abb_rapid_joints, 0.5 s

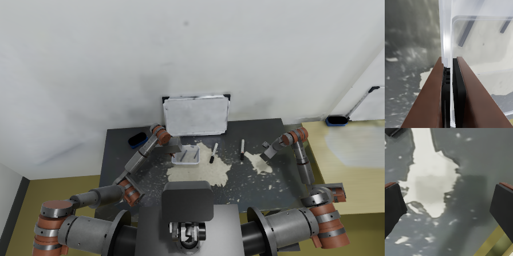R joints -80 53 103 -120 40 116 -20, 450 -453 130, 27 -1 -96, 62 -76 18, 72. L joints -121 -106 120 -84 -14 107 -48, 469 91 97, -1 -22 -97, -5 -97 22, 3. Camera -132 -4 1270, 56 -2 -83, -3 -100 0
T_ROB_R: MoveAbsJ [-80.2,52.9,103.0,-119.9,39.5,115.7,-20.5], vmax, fine, tool0;
T_ROB_R: g_MoveTo 72.0;
T_ROB_L: MoveAbsJ [-120.6,-105.7,119.8,-84.2,-14.1,107.5,-48.4], vmax, fine, tool0;
T_ROB_L: g_MoveTo 3.1;

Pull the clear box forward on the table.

T_ROB_R: MoveAbsJ [-80.5,53.1,102.8,-120.2,39.3,115.4,-20.3], vmax, fine, tool0;
T_ROB_L: MoveAbsJ [-120.6,-106.0,126.1,-80.5,-18.0,104.7,-41.5], vmax, fine, tool0;
T_ROB_L: g_MoveTo 0.0;
